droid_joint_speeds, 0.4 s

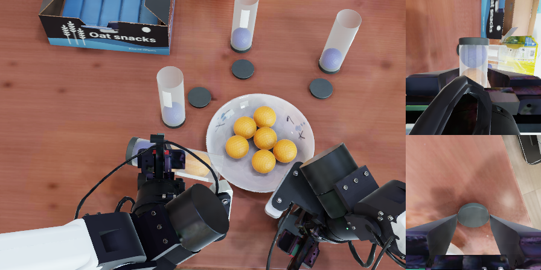R joints 33 82 35 -26 -7 -25, 204 -131 17, 18 30 -94, -87 49 -1, 44. L joints -66 87 46 -13 -52 46, 268 68 119, 86 3 -51, 51 -4 86, 41. Camera -3 6 741, 44 1 -90, 4 -100 1

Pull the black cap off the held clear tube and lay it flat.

[0.00, 0.01, 0.02, -0.04, -0.01, -0.01, 0.34, 0.00, 0.00, 0.00, -0.01, 0.00, 0.00, 1.00]
